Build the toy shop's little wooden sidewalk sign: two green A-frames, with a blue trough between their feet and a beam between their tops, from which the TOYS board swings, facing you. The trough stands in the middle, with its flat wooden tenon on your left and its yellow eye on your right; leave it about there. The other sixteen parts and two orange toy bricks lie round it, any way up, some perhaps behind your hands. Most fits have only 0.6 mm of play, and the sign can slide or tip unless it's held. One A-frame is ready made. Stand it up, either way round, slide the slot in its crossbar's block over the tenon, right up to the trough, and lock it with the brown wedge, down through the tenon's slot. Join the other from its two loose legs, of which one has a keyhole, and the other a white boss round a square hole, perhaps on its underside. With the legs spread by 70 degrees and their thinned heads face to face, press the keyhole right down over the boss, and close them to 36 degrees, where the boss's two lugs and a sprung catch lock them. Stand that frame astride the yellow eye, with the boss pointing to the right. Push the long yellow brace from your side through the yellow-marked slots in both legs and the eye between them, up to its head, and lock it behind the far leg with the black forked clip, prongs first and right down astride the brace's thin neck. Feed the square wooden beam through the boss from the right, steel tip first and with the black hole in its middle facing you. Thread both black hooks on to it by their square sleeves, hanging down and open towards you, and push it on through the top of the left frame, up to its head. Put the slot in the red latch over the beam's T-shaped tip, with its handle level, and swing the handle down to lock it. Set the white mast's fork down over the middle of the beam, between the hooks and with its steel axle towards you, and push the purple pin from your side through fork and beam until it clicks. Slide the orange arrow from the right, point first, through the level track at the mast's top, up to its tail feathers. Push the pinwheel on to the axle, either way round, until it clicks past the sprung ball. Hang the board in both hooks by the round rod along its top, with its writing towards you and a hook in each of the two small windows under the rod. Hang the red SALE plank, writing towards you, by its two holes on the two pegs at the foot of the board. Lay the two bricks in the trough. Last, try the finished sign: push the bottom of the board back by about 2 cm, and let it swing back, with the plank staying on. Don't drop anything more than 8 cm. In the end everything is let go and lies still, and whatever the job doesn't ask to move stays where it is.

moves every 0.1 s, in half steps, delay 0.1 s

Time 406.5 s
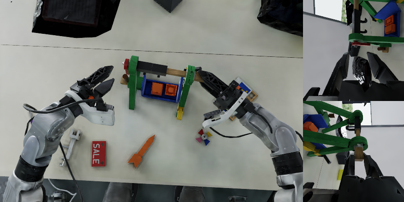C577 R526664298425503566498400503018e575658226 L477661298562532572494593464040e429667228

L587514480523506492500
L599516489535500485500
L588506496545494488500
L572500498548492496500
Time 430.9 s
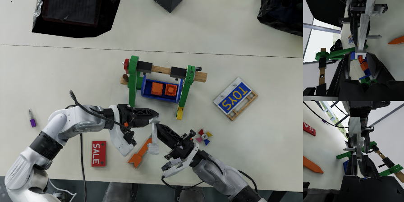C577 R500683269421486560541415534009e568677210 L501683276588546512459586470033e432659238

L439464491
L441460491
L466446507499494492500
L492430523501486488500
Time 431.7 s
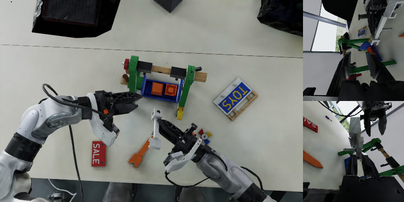C577 R501682272420503560531417546009e571673213 L493663284589538526473589463033e428651236

R487478493439482473491 L517424607467448469500
R493484491443482469491 L509432604461448471500
R517472513443488467491 L509462608458446478500
R533456533441494467491 L512488615456446482500
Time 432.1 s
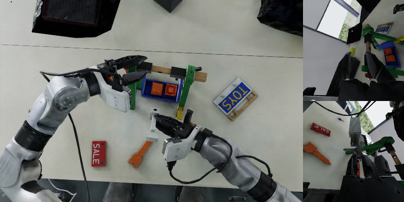C577 R500677273418537544510434574009e573665222 L497649301585528545502583444033e433649243

R543422556444502481491 L503508582469462491500
R546402566447510495491 L492510545484478497500
R533392561453514512491 L491504513496494500500
R523388556456514522491 L499496506
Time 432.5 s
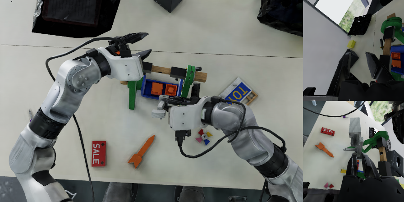C577 R505664281423558528502458591009e570652236 L498649313576533556518572433033e439648249

R505402554452514530491 L502494504
R491410555447514533491 L504492502
R483450554448514527491 L504494500
R483484554454514520491
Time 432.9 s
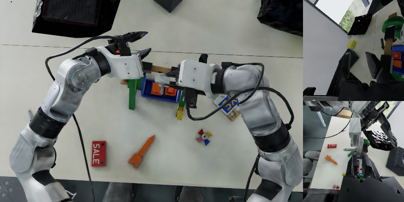C577 R504648290417553517512487598009e561643245 L498649314576532556519572433033e439648249

R494516549471510511491
R504524548488506503491
R509516533
R504506522
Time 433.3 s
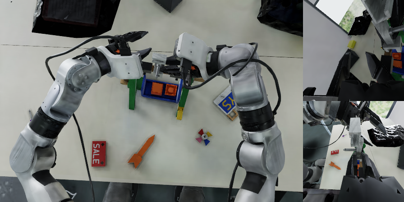C577 R502651298414550512517506598009e552640250 L498649314576532556519572433033e439648249

R503494510
R501492506
R500490504
R500490504
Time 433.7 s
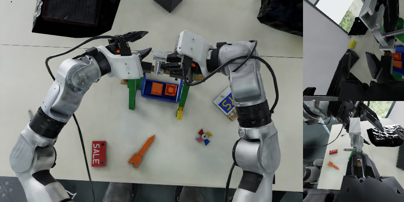C577 R503652300414550512517505598010e550640250 L498649314576532556519572433033e439648249

R498488502
R498486500
R498490500
R498492500
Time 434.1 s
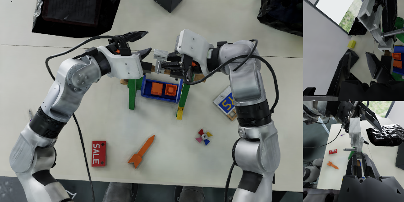C577 R503652300415551513518505598010e550639250 L498649314576532556519572433033e439648249

R498494500
hold
hold
hold
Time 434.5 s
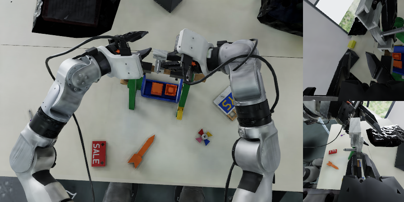C577 R503651300415551513517504598010e550639250 L498649314576532556519572433033e439648249

R502502500
R502504500
R502510500
R502512500
R502514500
R500514502
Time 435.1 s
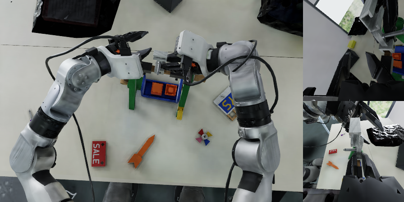C577 R503652300415550513517505598010e550640250 L498649314576532556519572433033e439648249

R500514502
R500508500
R500504500
hold
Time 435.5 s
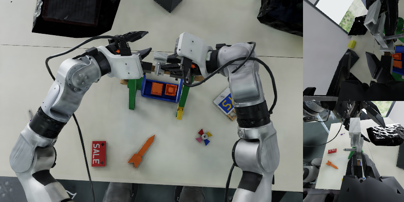C577 R503654300415550513517504598010e551641250 L498649314576532556519572433033e439648249

hold
R502508500
R502514502500500498491
R502510500
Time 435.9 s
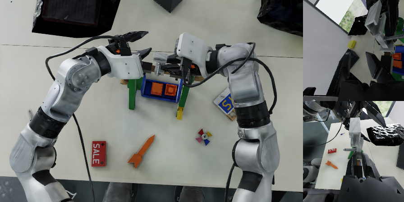C577 R503655300415550513517504598010e551642250 L498649314576532556519572433033e439648249

R502510500
R502514500
R502512500
R502510502
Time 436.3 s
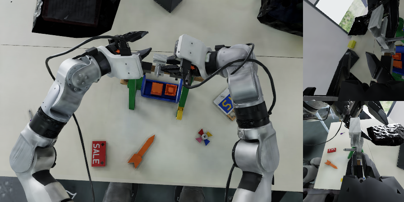C577 R503656300415551513516503599010e551642250 L498649314576532556519572433033e439648249

R504510502
R504510502
R504510500
R502510500
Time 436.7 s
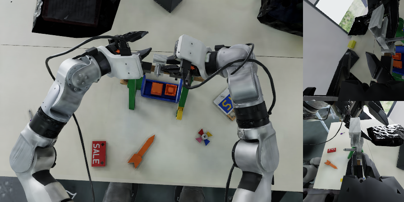C577 R503656300414550512516503599010e551643250 L498649314576532556519572433033e439648249

R502510500
R504510502
R502508500 L462504475505500508496
R502508500 L421508451509500515500
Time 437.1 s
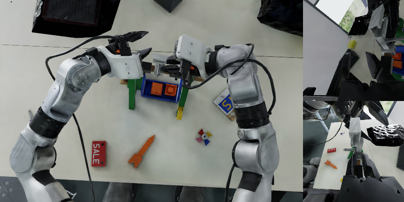C577 R503656300414550513516503599010e551643250 L497649313576533557518572434033e438647248

R502508500 L406518430515500529500
R502508500 L421522421517504535500
R502508500 L431544422518506547500
R502508500 L433562426519504555500
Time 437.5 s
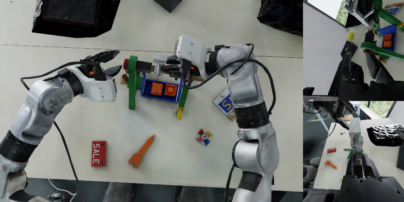C577 R503656300414550512516503599010e551643250 L480654303567543561505579439031e427643235

R502508500 L438574435517506561500
R502508500 L441578443518508563500
R502508500 L440572457516512563500
R502508500 L433570464512512565500
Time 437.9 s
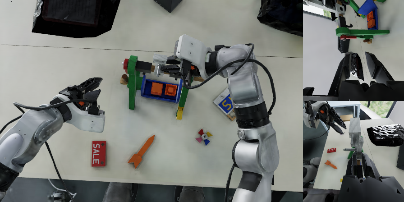C577 R503656300414550512516503599010e551643250 L468666292550558564473581448031e422633222

R502508500 L425560474510514565500
R502508500 L418556481506512568500
R502508500 L406552486502512568500
R502508500 L395550489500512570500
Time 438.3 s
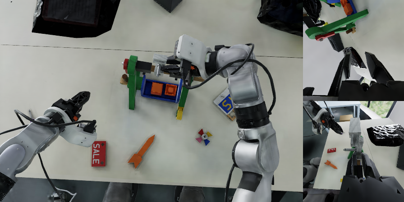C577 R503656300414550512516503599010e551643250 L457675287532569565440567457031e423627218

R502508500 L376558487494510571500
R502508500 L364564482492508571500
R502508500 L359572466484506566500
R502508500 L359574454479506562500
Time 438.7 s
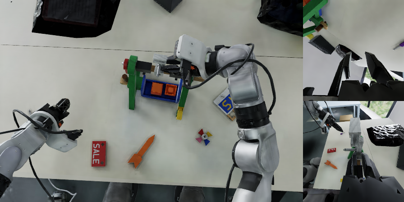C577 R503656300414550512516503599010e551643250 L439684285507578562416538462031e424626218

R502508500 L371568443476506552500
R502508500 L380564438474506544500
R502508500 L413546449479502530500
R502508500 L437530463486500521500
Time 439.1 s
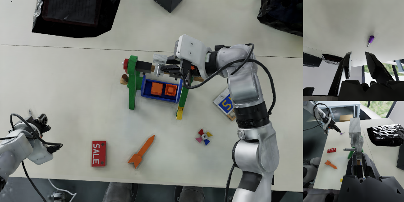C577 R503656300414550513516503599010e551643250 L421696277488584552407509464031e423627218

R502508500 L466516477491498511500
R502508500 L477512484495498507500
R502508500 L483508487496496504500
R502508500 L483506487496496504500
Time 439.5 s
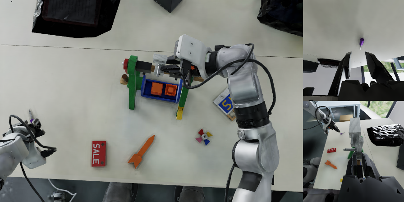C577 R503656300414550513516503599010e551643250 L417698275484585550406503465031e423627218

R502508500 L483506487496496504500
R502508500 L485506487496498504500
R502508500 L487504491
R502508500 L490500497
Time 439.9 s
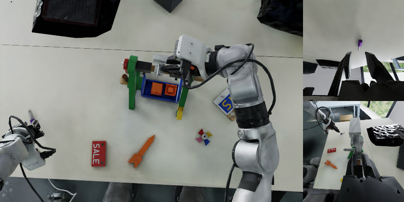C577 R503656300414550513516503599010e551643250 L416699274483586549407502464031e423627218

R502508500 L494500499
R502508500 L496500498
R502508500
R502508500
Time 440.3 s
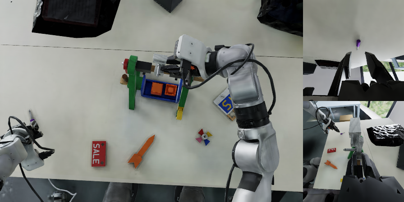C577 R503656300414550513516503599010e551643250 L415699274482586548407500464031e423627218

R502508500
R502508500
R502508500 L496512504
R502508500 L493526507498498500500
R502508500 L491534511
R502508500 L491530511
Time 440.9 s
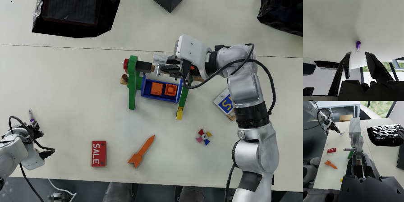C577 R503656300414550513516503599010e551643250 L414702274482586548407501464031e422630219

R502508500 L493524511
R502508500 L497512508
R502508500 L499508508
R502508500 L501508510
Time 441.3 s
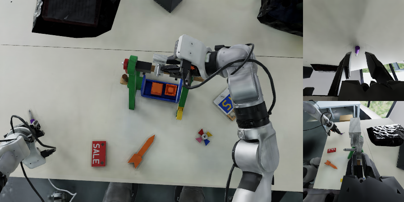C577 R503656300414550513516503599010e551643250 L413706275481586547407500463031e421635220

R502508500 L501514510
R502508500 L501514510
R502508500 L499514510
R502508500 L501508508
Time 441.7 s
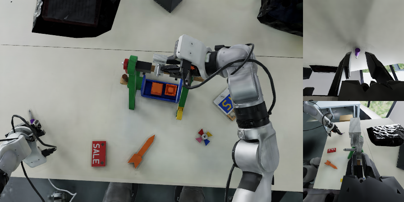C577 R503656300414550513516503599010e551643250 L413708276481586547407500463031e421637220

R502508500 L503504506
R502508500 L503500506
R502508500 L505500506
R502508500 L504500504
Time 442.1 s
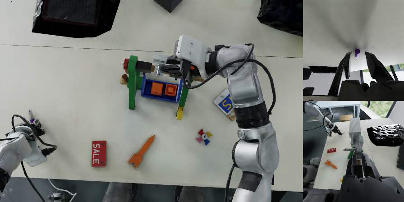C577 R503656300414550513516503599010e551643250 L412709276481586547407500463031e421638220

R502508500 L504500504
R502508500 L504500504
R502508500 L504500504
R502508500
R502508500
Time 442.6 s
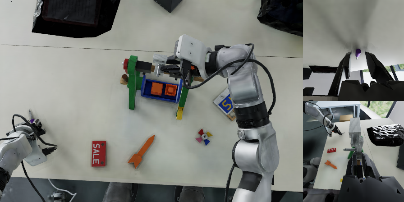C577 R503656300414550513516503599010e551643250 L413709277481586548407500463031e421639221

R502508500 L500500500500500500469
R502508500 L500500500500500500469
R502508500 L500500500500500500482
R502508500 L500500500502500500489
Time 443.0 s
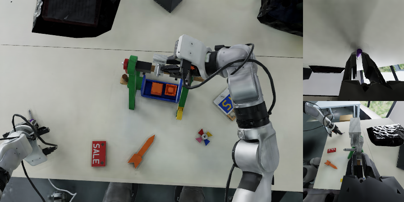C577 R503656300414550513516503599010e551643250 L413709277481586548407500463011e421639221

R502508500 L500500500500500500489
R502508500 L500500500500500500489
R502508500
R502508500
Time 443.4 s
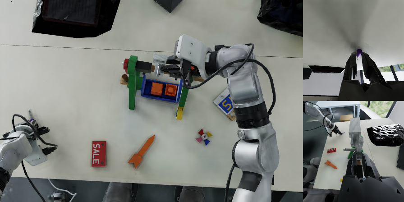C577 R503656300414550513516503599010e551643250 L413709277481586548407500463011e421638220

R502508500
R502508500
R502508500
R502508500
R502508500
R502508500
R502508500 L504472496
R502508500 L505444492
R502508500 L529440510505500490490
R502508500 L555456529510498479490
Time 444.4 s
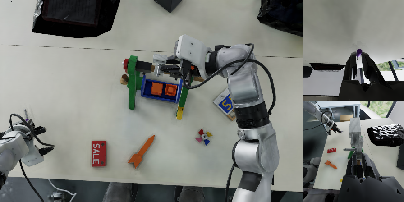C577 R503656300414550513516503599010e551643250 L412703276480585548407499463011e421634220

R502508500 L591468552515500467490
R502508500 L610466565517502462490
R502508500 L632464559514506459490
R502508500 L637456550510510459490
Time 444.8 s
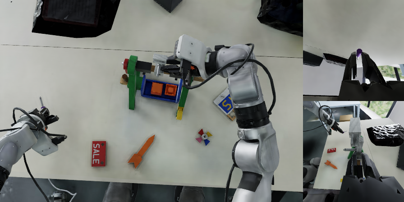C577 R503656300414550513516503599010e551643250 L428697285496583555408519465011e422635221

R502508500 L643448530506516459490
R502508500 L646442515502520460490
R502508500 L642430492501524462490
R502508500 L641422478501526462490
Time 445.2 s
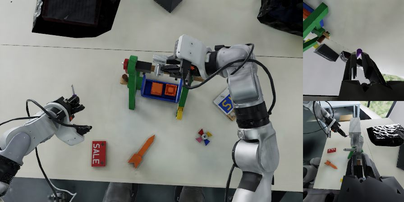C577 R503656300414550513516503599010e551643250 L451688290520579558412541474011e422639225

R502508500 L634414466501530464490
R502508500 L631408462503534464490
R502508500 L635412464505540463490
R502508500 L638418468507544465490
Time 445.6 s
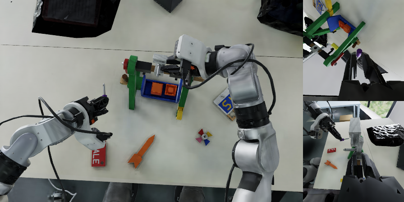C577 R503656300414550513516503599010e551643250 L474674286546572553419558491011e423640228

R502508500 L629434481506540473490
R502508500 L616448492504534482490
R502508500 L583474511501520492490
R502508500 L554492525498506498490
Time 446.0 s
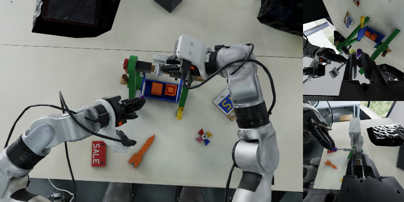C577 R503656300414550513516503599010e551643250 L496662282568561542430570512011e428646238

R502508500 L526502526
R502508500 L516500519
R502508500 L507498509
R502508500 L506494503
